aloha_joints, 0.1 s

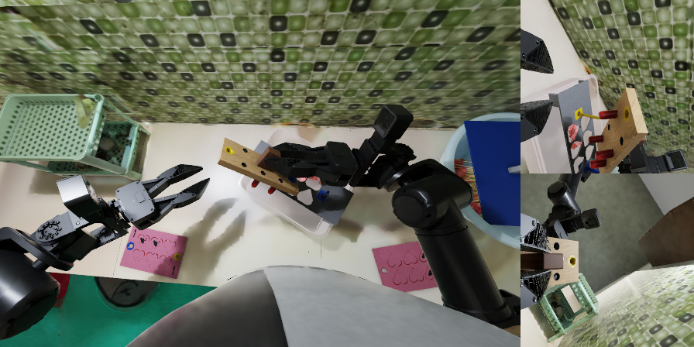R joints 10 -18 14 -115 -35 29 67, 276 54 237, 0 99 17, 87 8 -49, 18. L joints 81 54 30 -133 37 -12 -23, 248 214 174, 58 -72 -38, -76 -65 7, 30. Camera 144 44 607, 26 8 -96, 6 -100 -6
[1.405, 0.936, 0.516, -2.315, 0.647, -0.210, -0.401, 0.32, 0.174, -0.316, 0.246, -2.010, -0.613, 0.512, 1.168, 0.20]

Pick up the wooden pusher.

[1.384, 0.928, 0.488, -2.299, 0.651, -0.231, -0.419, 0.33, 0.174, -0.315, 0.246, -2.010, -0.612, 0.510, 1.168, 0.00]
